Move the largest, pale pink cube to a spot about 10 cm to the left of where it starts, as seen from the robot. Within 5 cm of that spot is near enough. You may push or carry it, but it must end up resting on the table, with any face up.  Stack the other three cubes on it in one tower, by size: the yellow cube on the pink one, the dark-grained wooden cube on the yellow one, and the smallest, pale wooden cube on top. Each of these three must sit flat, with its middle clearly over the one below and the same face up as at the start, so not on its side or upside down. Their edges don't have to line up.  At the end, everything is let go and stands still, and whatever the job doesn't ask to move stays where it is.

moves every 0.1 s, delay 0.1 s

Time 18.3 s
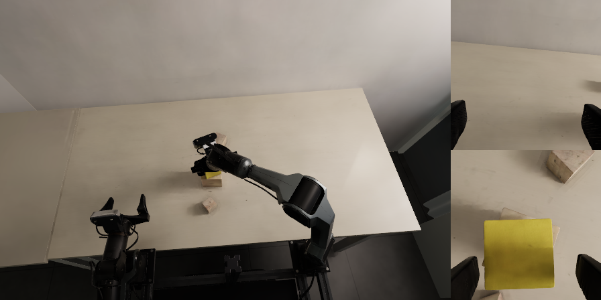C560 R489717359487592537593498538085 L420708323495523597599492507100

R518465535501485502500
R520478543502481502500
R519490544502479502500
R514506542502477502500
R510516542502476503500
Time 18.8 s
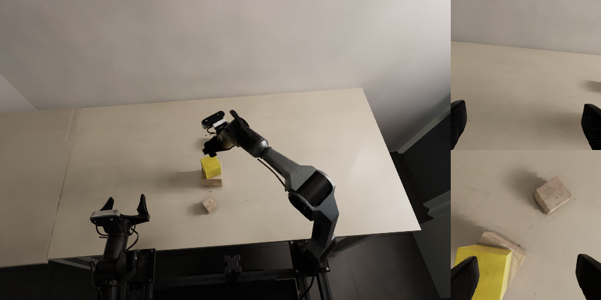C560 R496708374477591534583500556085 L420708323495523597599492507100

R506524540503475503500
R505527538503475504500
R503533536504475504500
R502537535504476505500
R499537531504479504500
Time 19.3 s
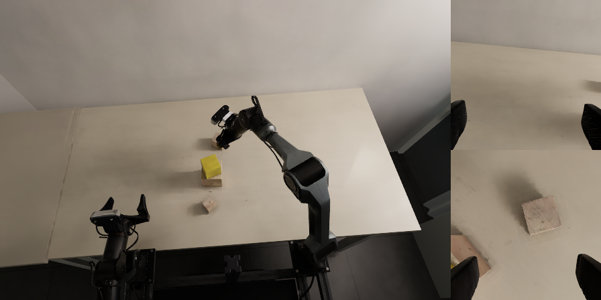C560 R501722390465590524560502580085 L420708323495523597599492507100

R497536528504482504500
R494525520504487503500
R493516514503492503500
R493504508503496503500
R494496506503498503500
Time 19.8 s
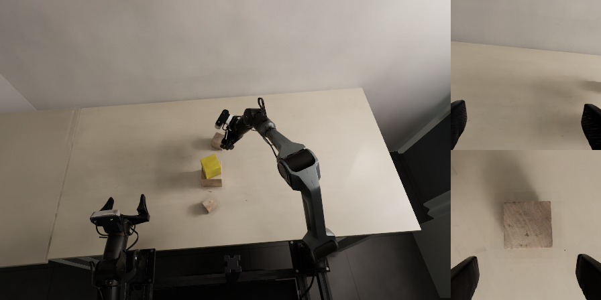C560 R501737397458589517543503590085 L420708323495523597599492507100

R495493505503499502500
R496493505
R497494504
R497494504
R497495503
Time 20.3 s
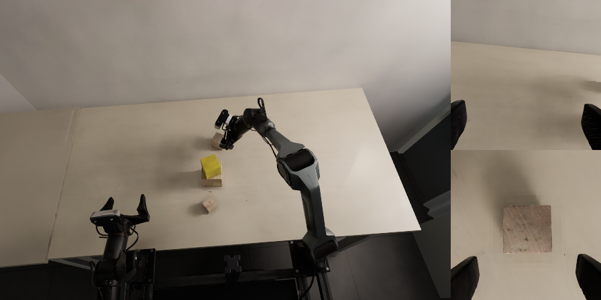C560 R500737398457589518542502591085 L420708323495523597599492507100

R497495503
R497495503
R497495503
R497495503
R497495503
R497495503
R497495503
R497495502
R497496502
R498496502
R498496502
R497496502
R498496502
R498496502
R497496502
R497496502
R497496502
R498496502
R492502504
R487508506
R482519509
R480527509
R480527507
R483523506
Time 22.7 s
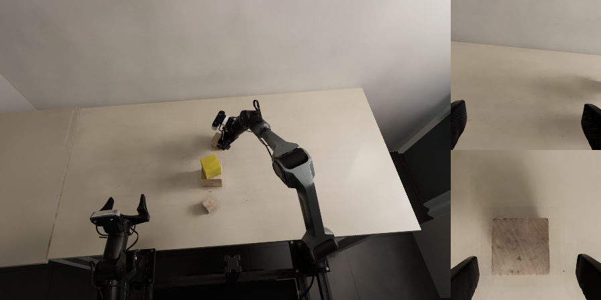C560 R496744401457588519542501591085 L420708323495523597599492507100

R487514505
R490508504
R492502503500501502460
R494499501500501502460
R495497500500501502462
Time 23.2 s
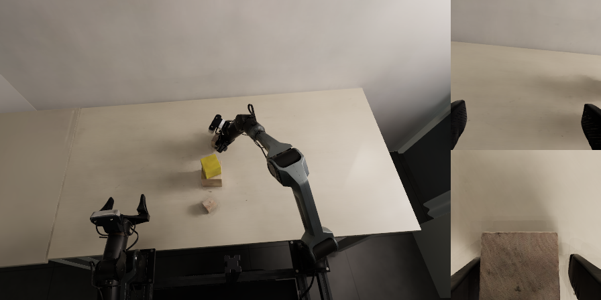C560 R493750402457588518542501591063 L420708323495523597599492507100

R495497500500501501481
R496497500500501501486
R496497500500501501486
R496497500501500501486
R496487500
